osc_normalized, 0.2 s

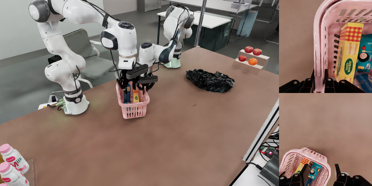R 393 -327 308, -1 3 -100, -4 -100 -3, 54. L 288 -120 132, 0 -1 -100, -47 -88 1, 18. Camera 1045 -793 886, -62 51 -60, 64 77 0

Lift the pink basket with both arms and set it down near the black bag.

[-0.174, 0.208, -0.210, 0.013, 0.002, -0.028, -0.09, 0.100, 0.138, 0.001, -0.007, -0.001, 0.195, 0.60]
